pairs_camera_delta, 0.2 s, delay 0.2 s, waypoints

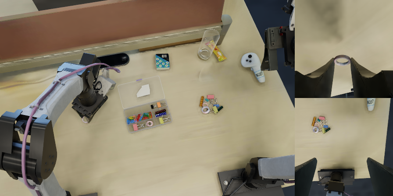R 355 -93 635, -6 -6 100, 99 -12 5, 87. L -217 67 847, -2 43 90, 82 52 -23, 27. Camera 868, 0 -38 -92

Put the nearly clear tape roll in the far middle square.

R: position x=+0 y=+0 z=+0 rotation rx=+0.1 ry=+0.0 rz=+0.0 | L: position x=+7 y=-10 z=-9 rotation rx=+2.4 ry=+0.4 rz=-1.7 grip=-10
